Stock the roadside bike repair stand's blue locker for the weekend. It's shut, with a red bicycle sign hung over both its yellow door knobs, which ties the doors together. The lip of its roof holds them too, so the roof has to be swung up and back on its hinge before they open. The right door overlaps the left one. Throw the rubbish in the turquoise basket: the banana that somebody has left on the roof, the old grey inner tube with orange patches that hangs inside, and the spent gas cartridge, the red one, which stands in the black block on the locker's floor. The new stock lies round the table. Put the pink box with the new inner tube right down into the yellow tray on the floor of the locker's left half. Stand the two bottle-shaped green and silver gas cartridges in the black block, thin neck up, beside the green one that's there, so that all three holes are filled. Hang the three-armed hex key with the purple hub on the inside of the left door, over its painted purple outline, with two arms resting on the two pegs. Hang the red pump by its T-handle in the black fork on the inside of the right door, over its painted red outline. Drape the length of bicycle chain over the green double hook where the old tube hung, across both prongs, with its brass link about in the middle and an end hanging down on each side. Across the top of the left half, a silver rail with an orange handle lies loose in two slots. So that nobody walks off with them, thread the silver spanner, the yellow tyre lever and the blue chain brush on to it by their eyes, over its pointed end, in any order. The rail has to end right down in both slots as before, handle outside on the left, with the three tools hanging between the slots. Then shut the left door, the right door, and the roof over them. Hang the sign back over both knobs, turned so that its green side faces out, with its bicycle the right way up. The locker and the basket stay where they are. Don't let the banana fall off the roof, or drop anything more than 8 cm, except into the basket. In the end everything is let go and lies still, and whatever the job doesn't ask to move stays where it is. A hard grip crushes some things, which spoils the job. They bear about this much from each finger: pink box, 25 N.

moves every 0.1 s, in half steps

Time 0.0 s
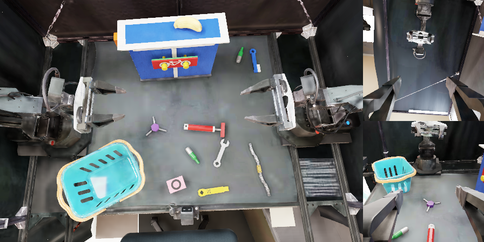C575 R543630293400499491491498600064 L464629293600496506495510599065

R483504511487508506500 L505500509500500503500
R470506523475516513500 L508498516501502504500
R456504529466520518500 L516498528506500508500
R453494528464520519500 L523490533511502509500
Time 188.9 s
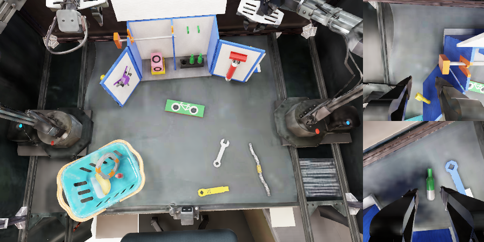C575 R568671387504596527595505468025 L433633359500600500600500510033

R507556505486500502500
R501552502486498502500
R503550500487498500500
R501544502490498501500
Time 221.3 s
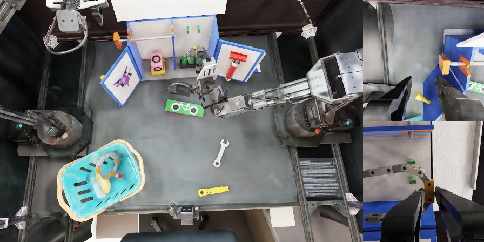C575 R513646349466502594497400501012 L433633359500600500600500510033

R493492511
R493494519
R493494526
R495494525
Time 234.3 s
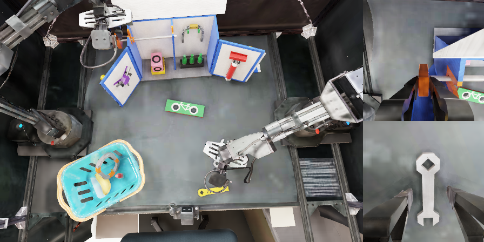C575 R539701265499600498406500535041 L445651359500600500599500510014

R510512515
R510510515
R507508515
R506506510
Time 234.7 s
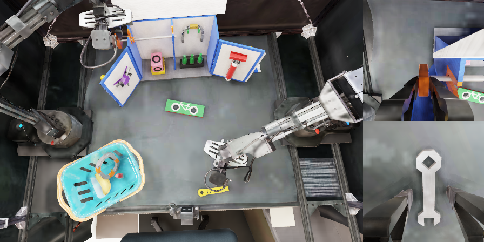C575 R539703266500600498407500536041 L445651359500600500599500510014

R505502506
hold
hold
hold
hold
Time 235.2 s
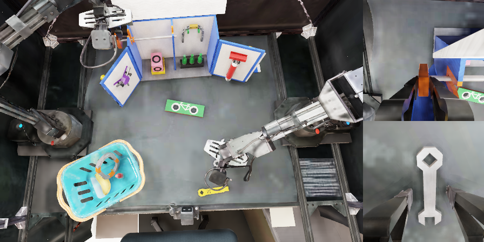C575 R540703267500600499407501536041 L445651359500600500599500510014

R500500500500500500465
R500500500500500500465
R500500500500500500479
R500500500500500500493
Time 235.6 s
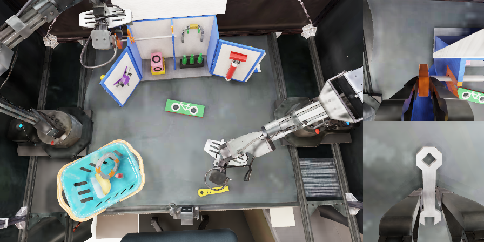C575 R540703267500600499407501536014 L445651359500600500599500510014

R500500500500500500493
R500500500500500500493
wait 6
R500478500 L500482500
R499452498 L501464502
R495434497 L504450505
R488424495497502505490 L504448505
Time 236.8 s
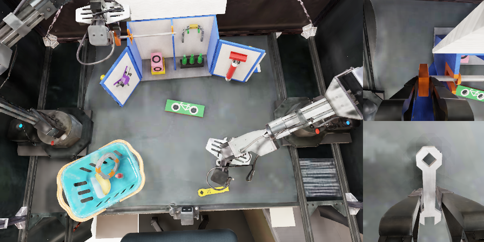C575 R541697268503600500407503536014 L445646359500600500599500510014

R481430495490508519490 L504450502
R476434496483516530490 L504450505
R473446499480518532490 L509440495509502489490
R474456503482520531490 L515430487516504482490
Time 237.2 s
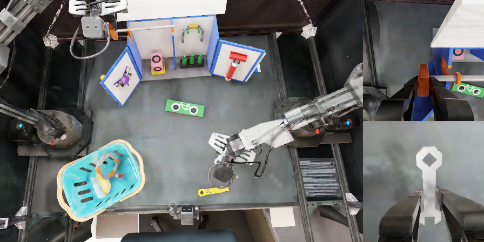C575 R538687267487599491410492543014 L445637359502600502600498510014

R478466502485518526490 L519424482520504478490
R477466504484518524490 L533442462516510479490
R475466505484518524490 L545466444510514481490
R474466506484518524490 L550482435507518484490
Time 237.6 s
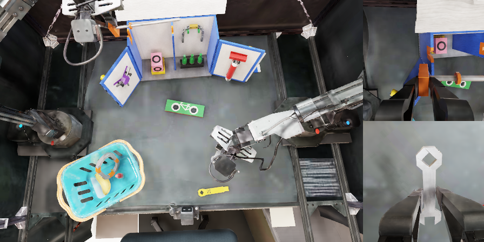C575 R534682268473595484416484553014 L450628352514598510599486503014

R474468506485518523490 L547512435503516487490
R474468506485520523490 L541532437497514490490
R474468509485520523490 L541544440494512492490
R482476507490512516490 L529530460496508495490
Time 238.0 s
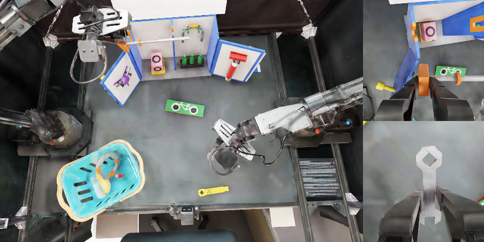C575 R531677270459589481424479562014 L457633342520598508598480495014

R482478507490512516490 L528534461495506497490
R479474509487516519490 L531546456492508499490
R475468513484520521490 L536556446490510501490
R482476510489514515490 L528540461493508501490
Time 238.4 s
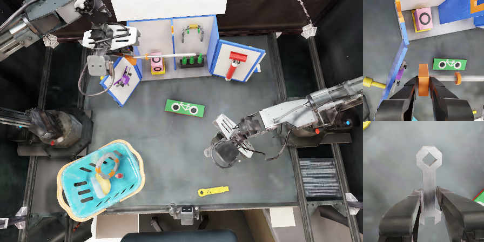C575 R528673271449583479432476569014 L461640335521598504598479492014

R483476511489514515490 L529540460493510504490
R483474514487516519490 L533548455492512506490
R478468518485520523490 L539556441491516508490
R478460526483524527490 L529538457493512504490
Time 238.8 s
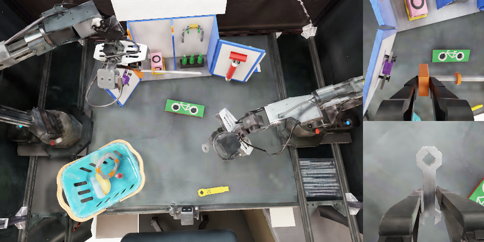C575 R525669274438576478441474577014 L466647327518598499597482485014

R477456532480526529490 L516520479495506504490
R479452541479528531490 L506508495
R485454544477530532490 L504506499
R492456546477530532490 L504504499
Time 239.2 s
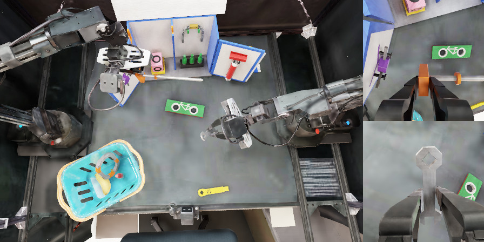C575 R523661281423561481459475588014 L467648325517599497597483484014

R493456548479530534490 L504504499
R500458552479530534490 L504500499
R504462554480532532490 L503500500
R509466558479530531490
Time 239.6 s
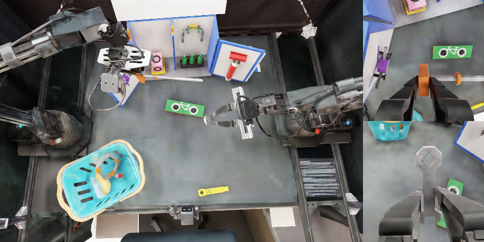C575 R524654290410543490481481596014 L467649325516599497597484484014

R510466559480530532490 L503498500
R512472558482528531490
R511478554486526527490
R507486543488520520490
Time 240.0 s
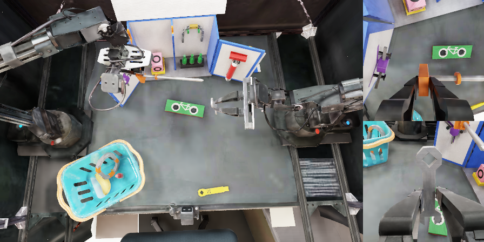C575 R526650300403526502499489599014 L467649325516599497597483484014

R500490537490518516490
R494494531492514512490
R489498525494512508490
R492504522494510505490
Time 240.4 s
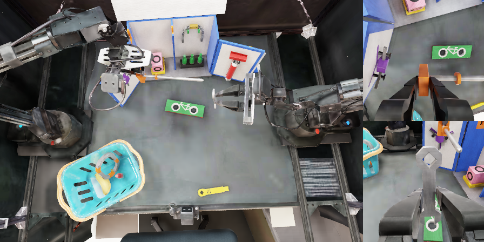C575 R526648305402519509508494599014 L467649325516599497597483484014

R491502520495508504490
R493504519495508504490
R491504518497508505490
R492502515497508505490
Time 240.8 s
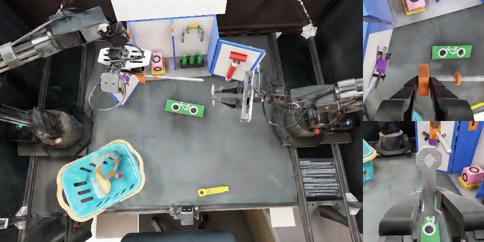C575 R525648308402516513513496599014 L467649325516599497597483484014

R493502511497506503490
R497506505
R496504501
R497506500
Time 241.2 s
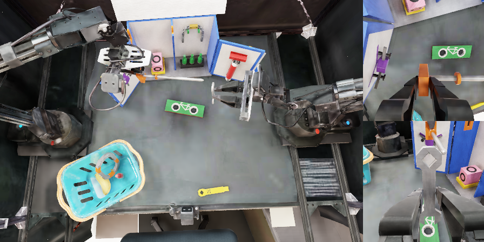C575 R525648309402516515515498599014 L467649325516599497597483484014

R496504498
R496502501
hold
hold
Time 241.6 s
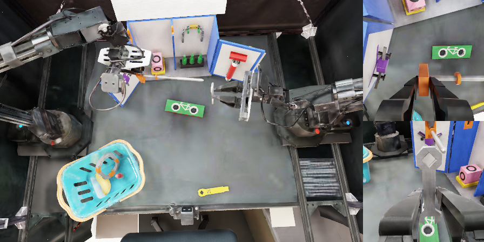C575 R525648309403516516515497599014 L467649325516599497597483484014

hold
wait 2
R485504520499498498490
R473506543
R478502542
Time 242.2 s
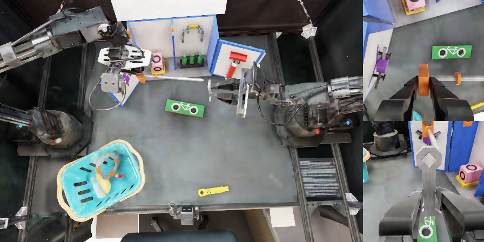C575 R523650314403517515515499599014 L467649325516599497597483484014

R488498520
R493492498
R496492498
R496492498
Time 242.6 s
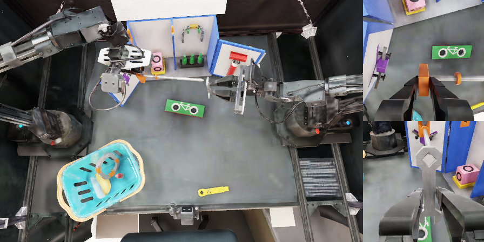C575 R522650315403518515515497599014 L467649325516599497597483484014

R494492499
R497496500
R497496500
R488500502
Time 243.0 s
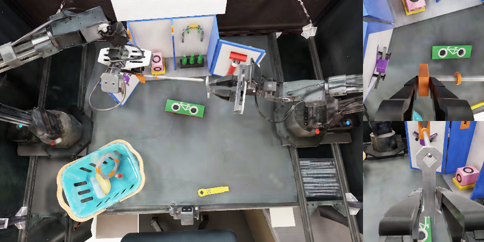C575 R521649315403517515515497599014 L467649325516599497597483484014

R480502504
R470504504
R463506505
R455508506
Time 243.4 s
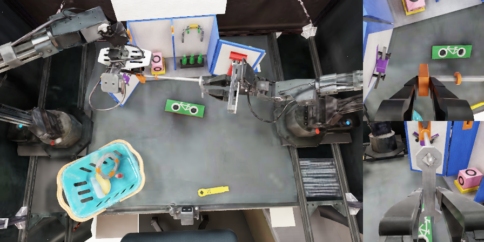C575 R515651316403517515515498599014 L467649325516599497597483484014

R454506507
R458506506
R475502505
R480502504
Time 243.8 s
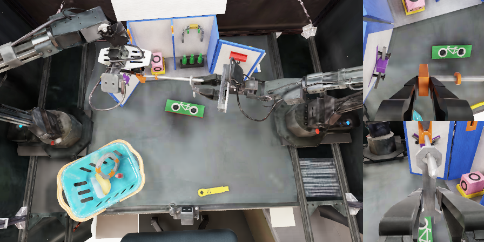C575 R509652317403517515515498599014 L467649325516599497597483484014

R480500504
R480500504
R483500504
R484500506
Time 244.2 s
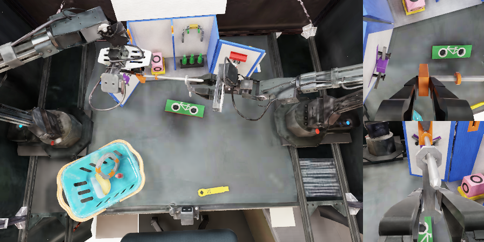C575 R506652317403517515515498599014 L467649325516599497597483484014

R485498504
R484500503
R488496502
R496498501
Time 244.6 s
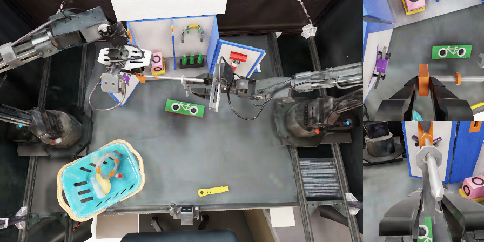C575 R503653318403517515515498599014 L467649325516599497597483484014

hold
hold
R501494502
R500494500
hold
hold
R502496499
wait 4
R500498500502500499516
R500498500502500499516
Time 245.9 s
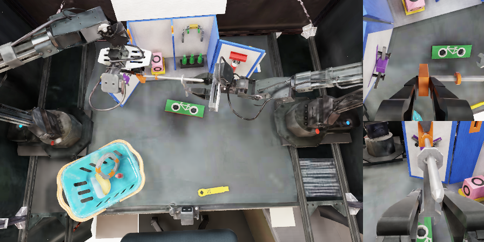C575 R503652318403517515515497599022 L468649325517599497597483484014

R500500500500500500512
hold
hold
hold
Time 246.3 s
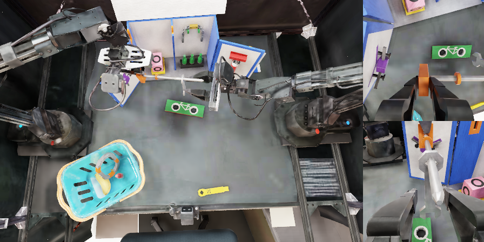C575 R503652318403517515515497599029 L468649325516599497597483484014

hold
R526498494
R554494489
R574494485
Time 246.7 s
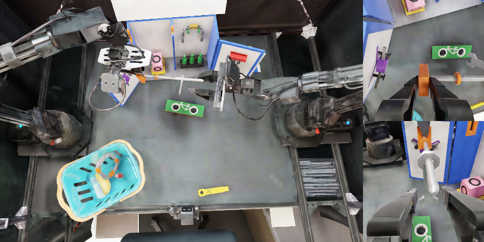C575 R508650317402516515515498599029 L467649325516599497597483484014

R580498483
R577498483
R577504483501498494500
R572500489493498485500
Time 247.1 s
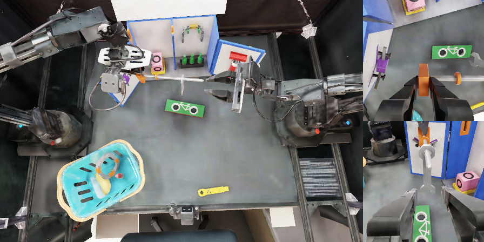C575 R521646315402516515515498599029 L467649325516599497597483484014

R566498495484498477500
R551504483481498474500
R539510475484500472500
R517514449487492472506
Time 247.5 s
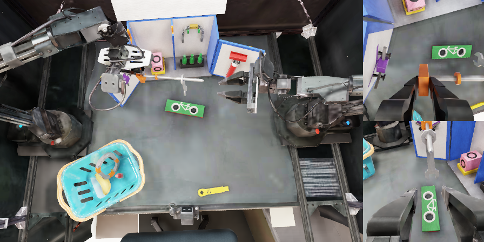C575 R529645311405530511513508599030 L467649325516599497597483484014

R501516429487484472506
R483522423490482472505
R472524422491480471500
R470524436494482474500
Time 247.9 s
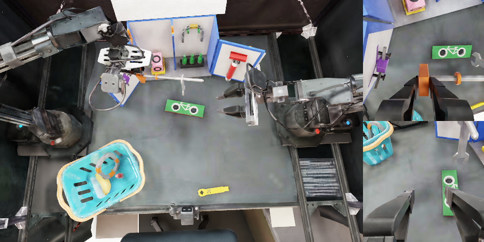C575 R527648298411545498504512599036 L467649325516599497597483484014

R467524436495484473500
R463524434493486470500
R467526436495486473500
R467526436498488473500
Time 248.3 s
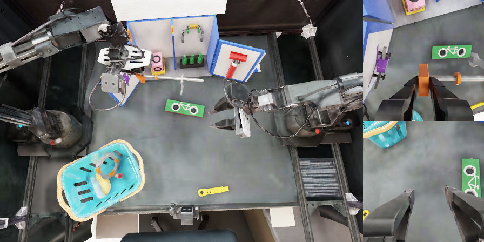C575 R521651287420558489498516599036 L467649325516599497597483484014

R466530432498488470500
R471526433500488472500
R475528432501488470505
R475530430501488470505
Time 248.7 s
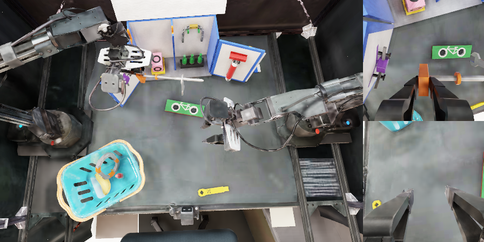C575 R516656276432571483494517598039 L467649325516599497597483484014

R479530429503488472500
R484532428503490472500
R487532425504490471500
R491532424505490472500
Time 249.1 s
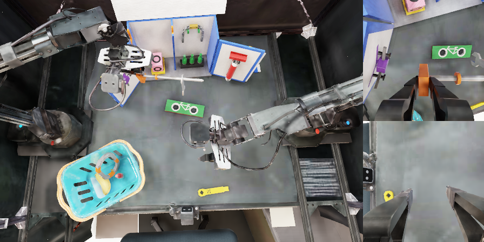C575 R513661263446582481490517598041 L467649325516599497597483484014

R498534426507490474500
R503536425508490472500
R505536428508490472500
R513536432511490473500
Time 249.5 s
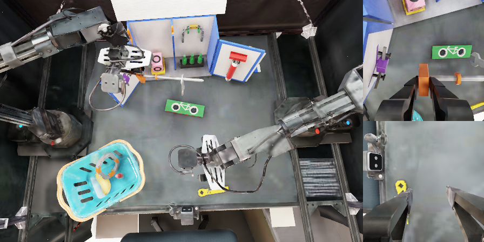C575 R513668250462591482487515598041 L467649325516599497597483484014

R520538431511490473500
R524536435511492475500
R529536442512492474500
R531538450515492474500
